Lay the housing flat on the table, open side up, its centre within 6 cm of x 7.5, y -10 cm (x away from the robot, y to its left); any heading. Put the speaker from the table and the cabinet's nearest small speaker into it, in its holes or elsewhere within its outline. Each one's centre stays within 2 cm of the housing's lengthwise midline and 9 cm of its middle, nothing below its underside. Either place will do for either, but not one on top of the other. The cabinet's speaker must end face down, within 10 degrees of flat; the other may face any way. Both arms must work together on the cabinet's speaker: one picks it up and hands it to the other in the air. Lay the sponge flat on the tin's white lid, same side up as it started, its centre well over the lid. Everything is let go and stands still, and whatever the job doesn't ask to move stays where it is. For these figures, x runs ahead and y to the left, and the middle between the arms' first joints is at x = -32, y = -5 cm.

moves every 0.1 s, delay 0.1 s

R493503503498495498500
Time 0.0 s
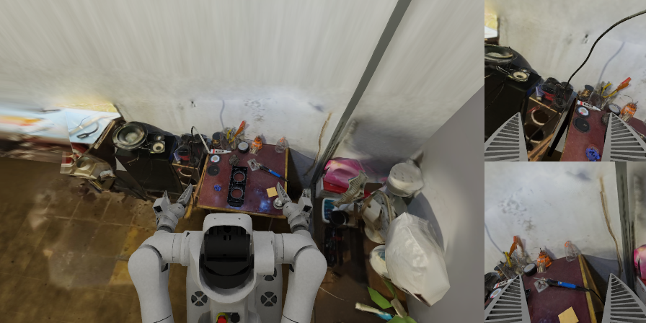C558 R560778384500537593595530488119e525737228 L428781384503539592593466512118e438733221

R487506505495490495500
R476508510492483492500e554545516
R468510514490478489500e569561536
R463510517490475487500
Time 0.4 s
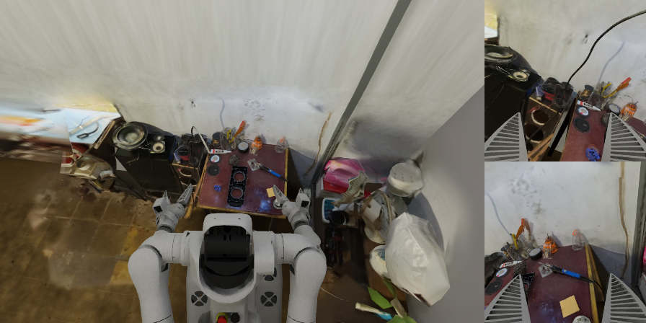C558 R556782385491545589597524498119e536747231 L428781384503539592593466512118e438733221

R464509518490475487500
R463509521489475487500
R463511523488477486500
R458522523482480483500e643461639
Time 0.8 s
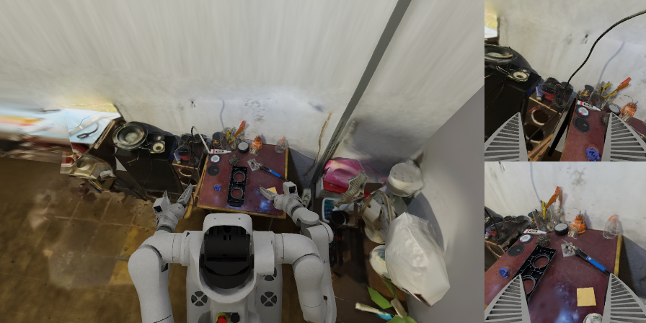C558 R539787391471560574595512528119e566770263 L428781384503539592593466512118e438733221

R449531525475481480500e644428672
R459539527469495479500e656348703
R491545520471502475500e630345680
R538573526463519470500e601313682
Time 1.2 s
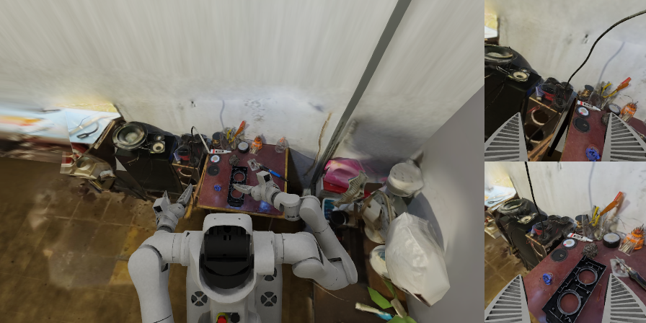C558 R500781395446558561581515557119e588767292 L428781384503539592593466512118e438733221

R585584532464532464500e575293661
R600593547461550463500e530266675
R604597561458564462500e482260680
R609607575455577459500e441268676
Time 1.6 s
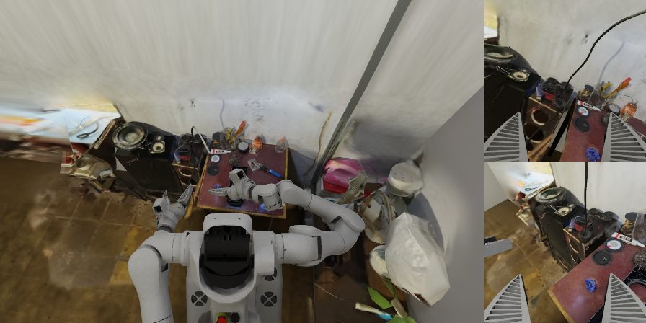C558 R473780387437563544570521569119e599751326 L428781384503539592593466512118e438733221

R617620591452587454500e408283666
R639623599457585449500e409294641
R657622607464580445500e413307615
R669617614472575444500e419327589 L504499501
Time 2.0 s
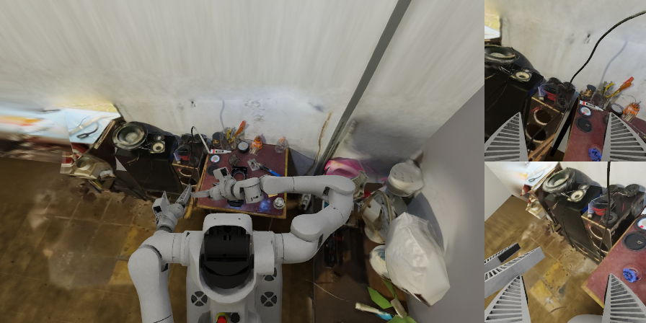C558 R456781381437571531572539557118e595735349 L426782383501540592594468513117e438733221

R500500500500500500500 L513493503502503497500
R500500500500500500500 L510492504502502498500
R501502492 L515485507504503497500
R500497496 L508490504503501498500
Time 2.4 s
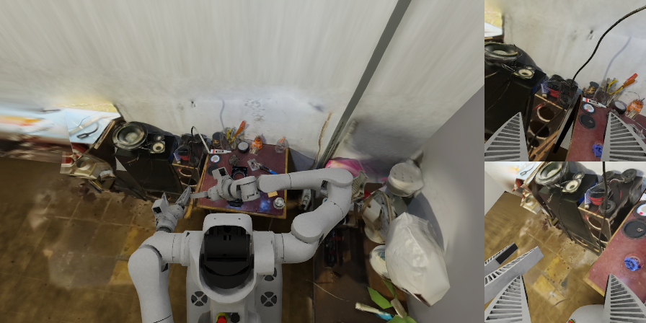C558 R456783379438573529574542552118e593729354 L426784382501542591594468514116e438733221

R499498496 L508490504503501498500
R499500496e501494502 L508492504502502498500
R499500496e501494502 L508492504502502498500
R499500496 L508492503
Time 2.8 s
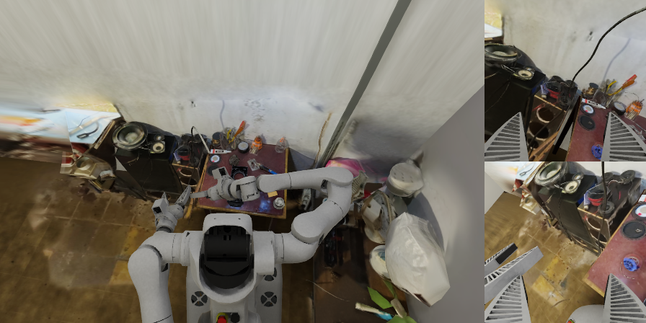C558 R456782380439574529575541552118e593728354 L426783383501541591594468514116e438733221

R499501495 L508493503
R499501495 L508493503
R499501495 L508493503
R512501499498501499500 L508493503
R526501503498504497500 L507493503
R539510516497510492500 L504494502
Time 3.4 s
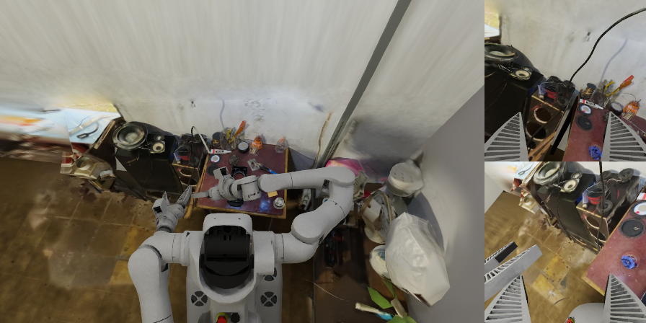C558 R459783379440575529576541550118e595726354 L428782383503540592593466512116e438733221

R545517526495515488500e504479505 L500498501
R543524534495519486500e492451524
R538525541496521484500
R534517550498521484500
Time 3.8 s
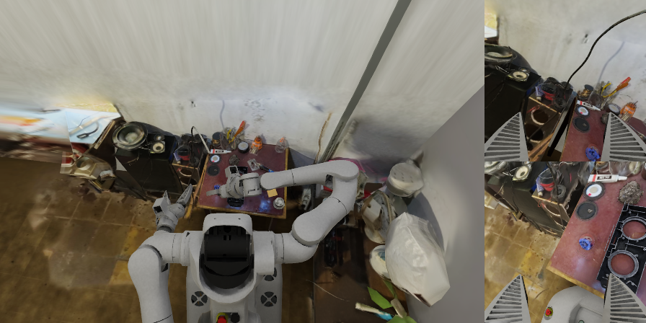C558 R475793384458586530589532532118e597718356 L428781384503539592593466511116e438733221

R533520547497520484500
R532526543497519484500e455463526
R531529541497518485500e454476521
R519536534498511490500
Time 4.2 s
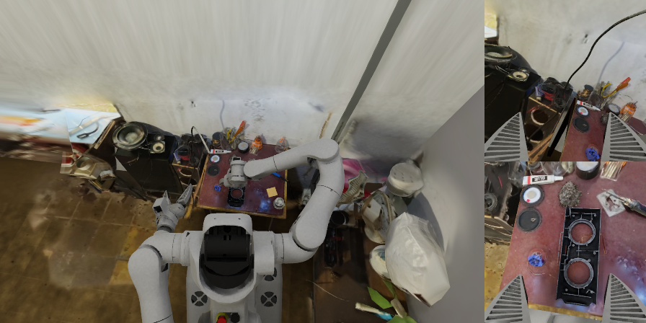C558 R493807403493595531600508497118e580700369 L428781384503539592593466511116e438733221

R510544526500506495500
R505542511499502498500
R501532506
R500517502e492503502
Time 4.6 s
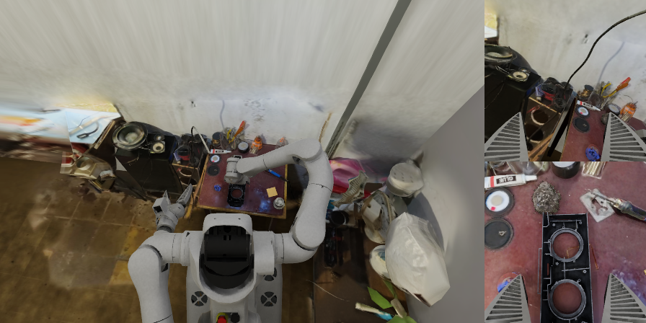C558 R497821413502595531599501488118e571703372 L428781384503539592593466511116e438733221

R501507499e495497502
hold
hold
hold
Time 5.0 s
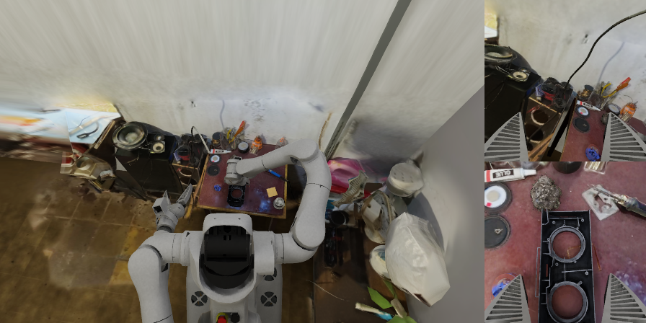C558 R497824413502595530599501489118e569704373 L428781384503539592593466511116e438733221

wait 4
R501508505
R502514510500501499500
R502518506
R500519503
R500516502
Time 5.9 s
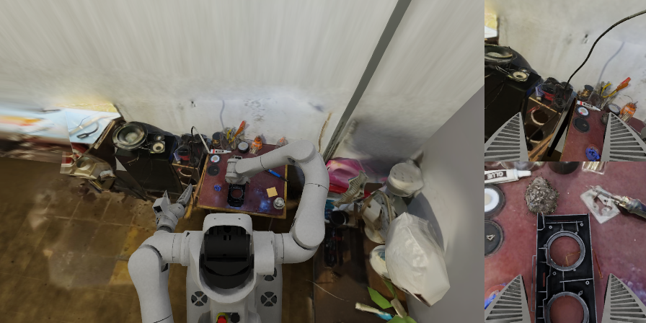C558 R498829417504595530599500487118e568706373 L428781384503539592593466511116e438733221

R499513501
R499509500
R499506500
R500504500
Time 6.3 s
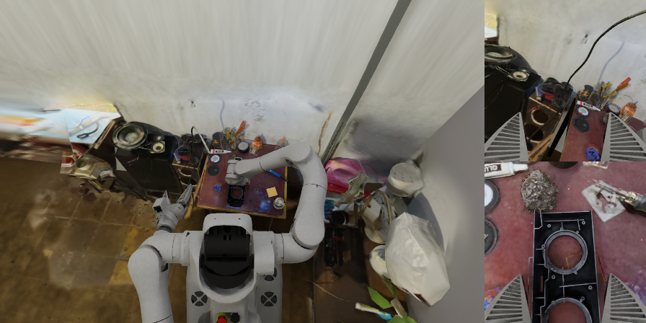C558 R498833418504595530599500487118e567709373 L428781384503539592593466511116e438733221

R500502499
R499502499500499500495
R499501499500499500495
R499501499500499500490
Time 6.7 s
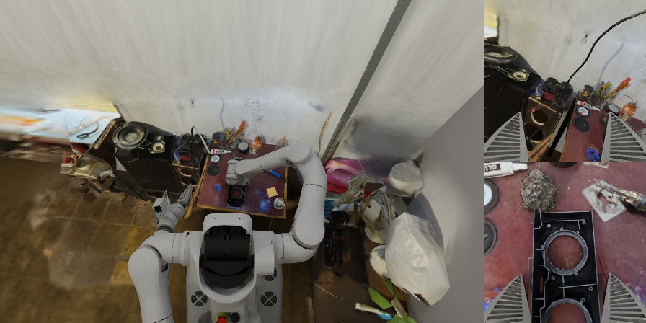C558 R498833418504595530599500487116e567709373 L428781384503539592593466511116e438733221

R500501499500499500490
R500501499500499500490
R500501499500500500490
R500500500500500500490
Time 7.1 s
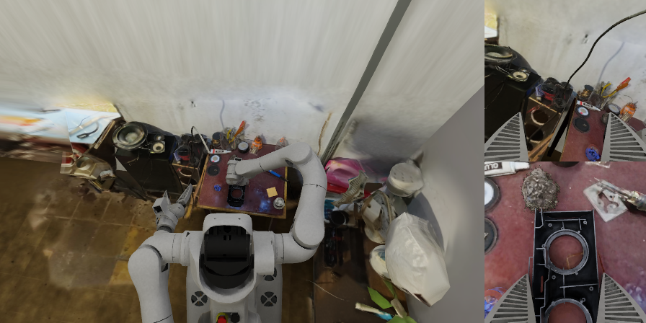C558 R498834418503595530599500489099e567709373 L428781384503539592593466511116e438733221

R500500500500500500490e498496501
R500500500500500500495
R500500500500500500495
R501500499500501500495
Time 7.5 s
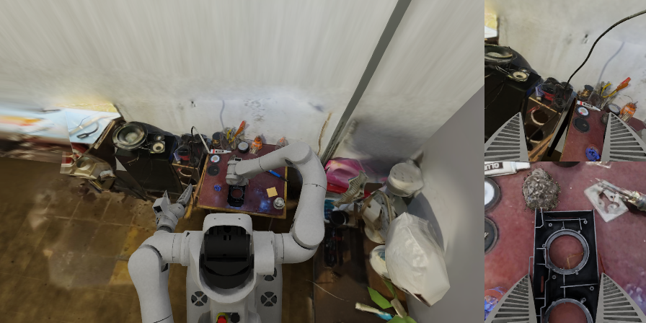C558 R498834418503595531599500489097e566709373 L428781384503539592593466511116e438733221

R501500499500501500505
hold
hold
hold
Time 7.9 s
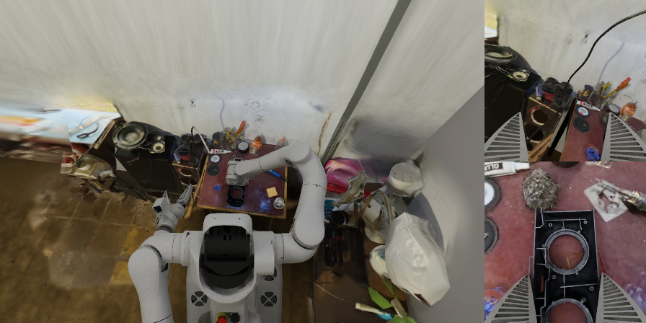C558 R498834418503595531599500489097e566708373 L428781384503539592593466511116e438733221

R502486498499498500500
R503472497500495500500
R507476494501486500500
R511487489501477500500
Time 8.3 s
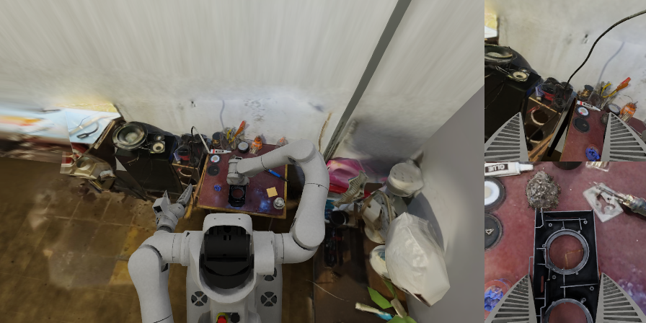C558 R499829415501595530600500495097e569704372 L428781384503539592593466511116e438733221

R512494487501474500500
R510494489501475501500
R508495491501475501500
R507495493501476500500
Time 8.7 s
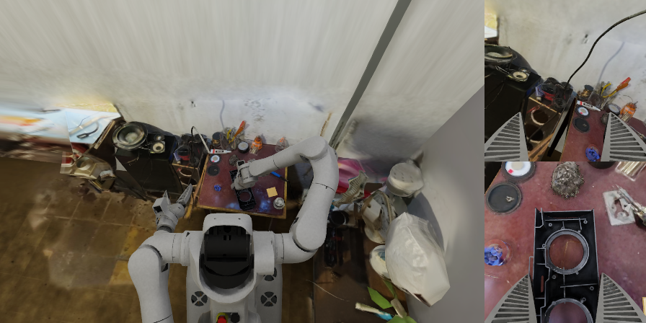C558 R503827409490595529595501531097e578695370 L428781384503539592593466511116e438733221

R506495494501478500500
R506496495501479500500
R505496496500481500500
R504497497500484500500
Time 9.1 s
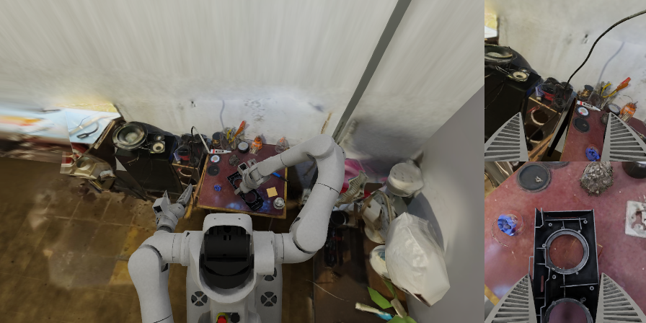C558 R506827405481595524580501560097e583689367 L428781384503539592593466511116e438733221

R505503500501487500500e507503496
R504509500501489500500e506509498
R501514499500494500500
R499515500
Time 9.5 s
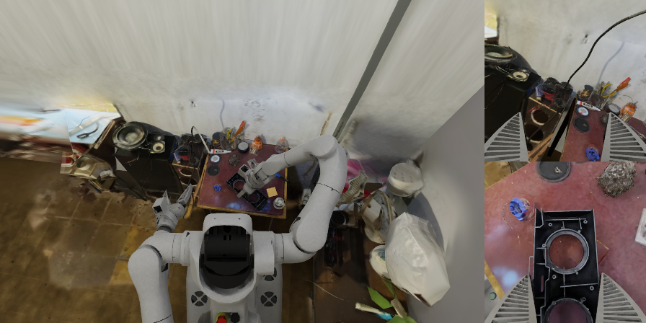C558 R507828404478595521569501572097e585689366 L428781384503539592593466511116e438733221

R499513500
R499509501
R499504501
R499501501
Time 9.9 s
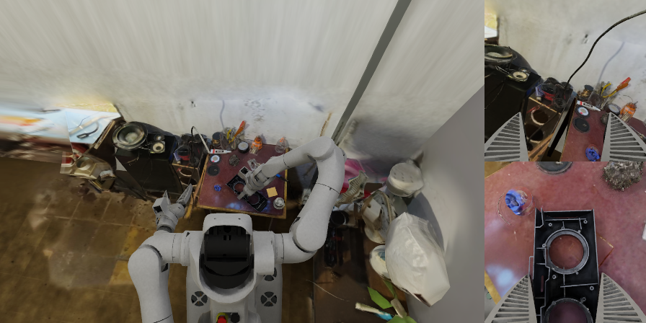C558 R508833403478595520568501573097e584692367 L428781384503539592593466511116e438733221

R498500502501499500519
R498500502501499500519
R499500502501500500512
R499499502
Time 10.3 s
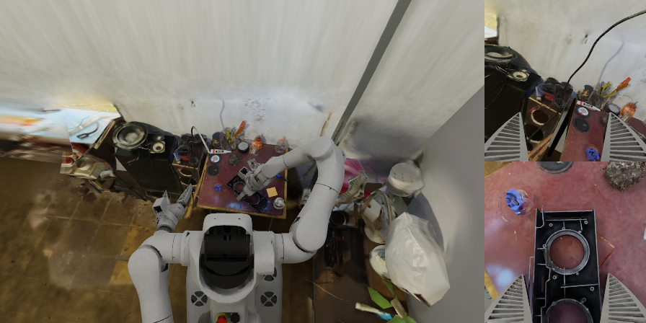C558 R508834403478595520568501573113e584693367 L428781384503539592593466511116e438733221

hold
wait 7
R502486498
R503471497
R518460495500500499496
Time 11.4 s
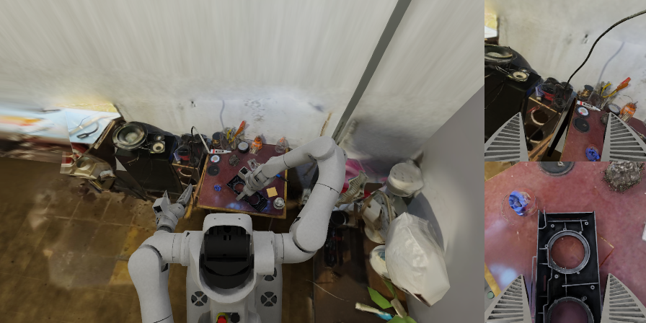C558 R508830403478595520568500573115e585690366 L428781384503539592593466511116e438733221

R532457491499500498500
R550474486497500497490e536480470
R559489485497500496490e538493467
R564498481496501495490
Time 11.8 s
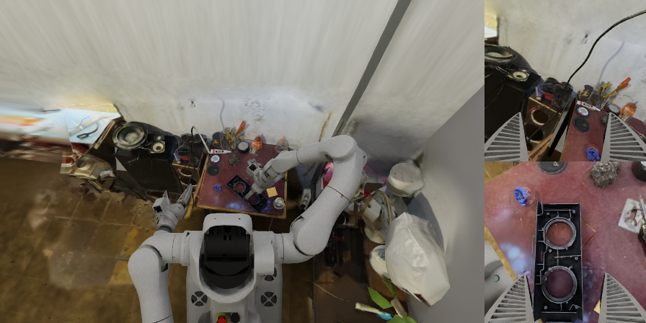C558 R518818398479596518567500574107e594681358 L428781384503539592593466511116e438733221

R562498482496500496490
R559501484497500496490
R557505485498501496490e531516461
R539512491499500498490e526527468
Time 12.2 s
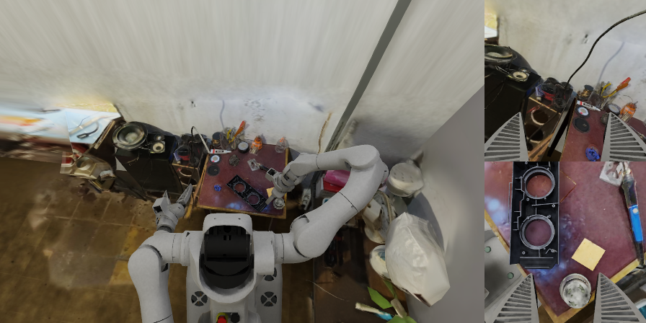C558 R547820389487598512567500574087e607680344 L428781384503539592593466511116e438733221

R524520492499501501492
R512514495
R505506496
R502502499
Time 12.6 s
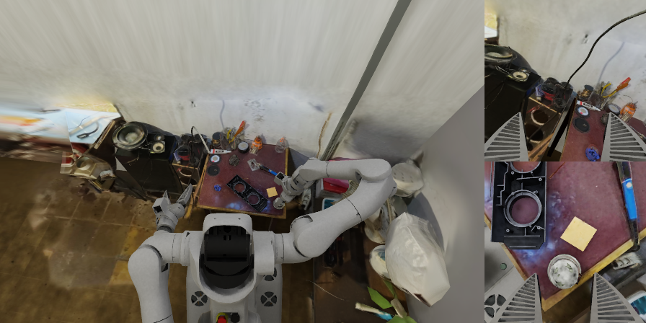C558 R555824387487598512567500574077e613687336 L428781384503539592593466511116e438733221

R502501499
R502501499
R502501499
R502501499
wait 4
R498508501500501500495
R496516503500500500495
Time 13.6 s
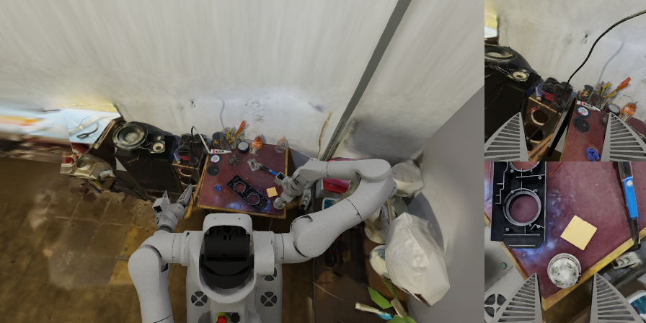C558 R556825387487599512567500574076e613688336 L428781384503539592593466511116e438733221

R496517501500500500490
R498515499499500500492e500519502
R498510501e502518499
R501510495
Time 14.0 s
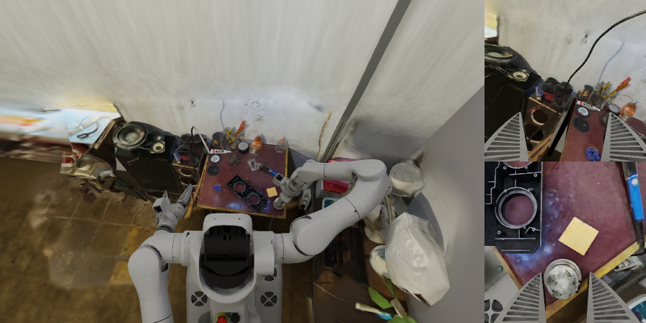C558 R555831389487598512567500574064e612692339 L428781384503539592593466511116e438733221

R499505497
hold
R499499502501500500495
R499499503501500500495
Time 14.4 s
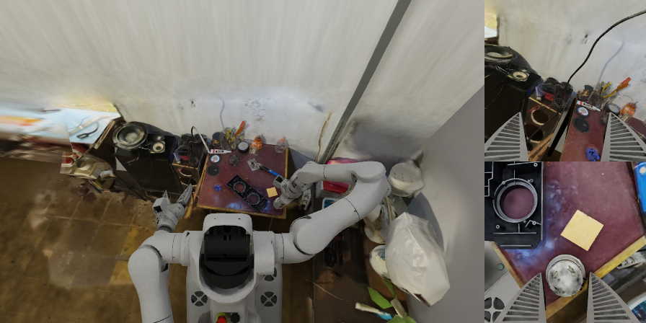C558 R555833387487599510567501574063e613694338 L428781384503539592593466511116e438733221

R498499502501500500490
R498499502501500500490
R498500500500500500490
R499500500500500500490
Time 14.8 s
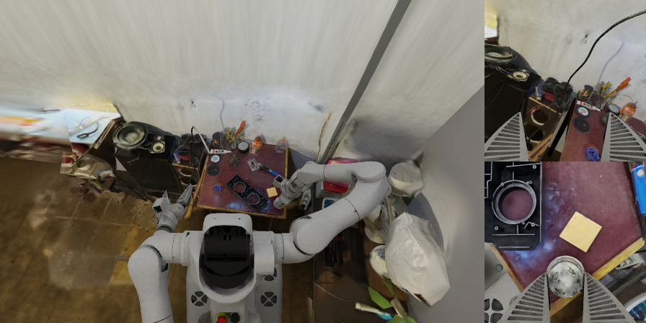C558 R555833387488599511567500574050e613694338 L428781384503539592593466511116e438733221

R500500500500500500495
R500500500500500500495
R500500500500500500495
R500500500500500500505
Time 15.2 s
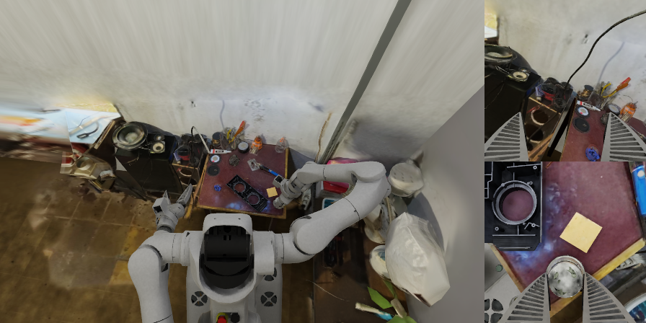C558 R555833388488599511567500574050e613694338 L428781384503539592593466511116e438733221

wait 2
R500486500
R500472500
R493457503
R485448507e500485497
R466464519e486491522
